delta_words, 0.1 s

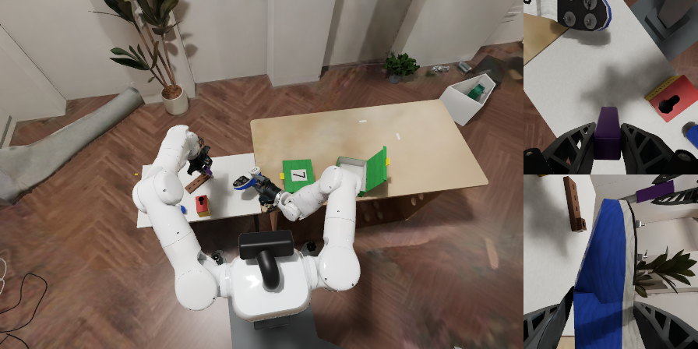R -73 1190 618, -73 21 64, -6 -97 25, 54. L -276 1110 630, 17 99 2, -50 10 -86, 20. Camera 1316, -2 88 48, 100 2 0

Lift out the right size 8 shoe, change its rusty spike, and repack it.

R right 32 up 6 away 3 tipnear 8 cw 3 tipleft 1 close 41 L left 18 down 22 away 22 ccw 7 tipleft 3 close 20
